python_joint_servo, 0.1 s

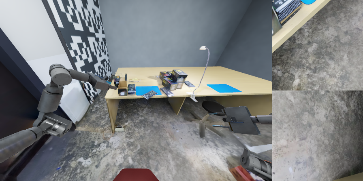R joints 141 -54 107 81 54 -114 78, 396 -553 130, 52 42 -74, 82 1 58, 74. L joints -148 -83 119 -104 -38 93 -3, 555 185 318, 62 -50 -61, -69 -72 -12, 74. Torso joints 166. Base. Camera 54 1 609, 83 0 -56, 1 -100 0
right.servo_j([2.456, -0.947, 1.874, 1.413, 0.941, -1.993, 1.369])
right.gripper.move(0.074)
left.servo_j([-2.576, -1.441, 2.081, -1.807, -0.662, 1.621, -0.050])
left.gripper.move(0.074)
torso.move(0.166)
base.move(0.000, 0.000, 0.000)

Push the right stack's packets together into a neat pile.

right.servo_j([2.457, -0.945, 1.874, 1.412, 0.939, -1.994, 1.369])
left.servo_j([-2.578, -1.441, 2.081, -1.806, -0.663, 1.620, -0.048])
